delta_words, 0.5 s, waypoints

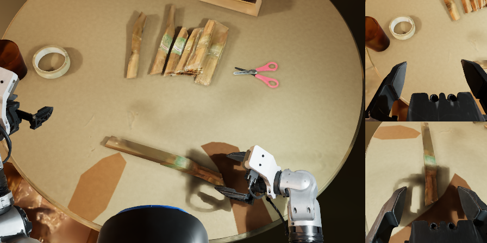R 136 783 253, -82 47 32, 37 2 93, 79. L -288 693 370, 29 62 73, 94 -4 -34, 84. Camera 851, 4 90 44, 100 -5 0

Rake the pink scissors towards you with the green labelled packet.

R left 12 down 2 away 3 tipaway 1 ccw 3 tipleft 2 close 2
